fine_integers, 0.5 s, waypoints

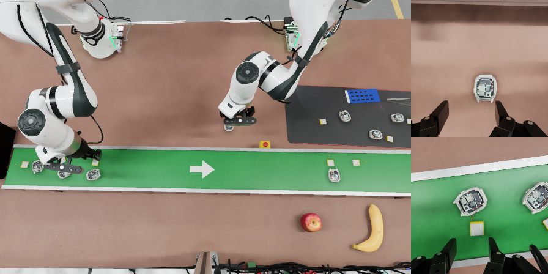R 614 -435 136, 1 -3 -100, -13 -99 3, 49. L 426 135 73, -2 0 -100, 1 -100 0, 67. Camera 859 22 1055, -33 -1 -94, 0 100 -2
61360,-43516,13603,31071,-1979,150,4866,42648,13506,7274,31374,133,-359,6665

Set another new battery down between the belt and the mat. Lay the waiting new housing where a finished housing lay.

62307,-44231,13937,31345,-1715,-22,4930,43394,11198,5723,31402,114,-64,6588
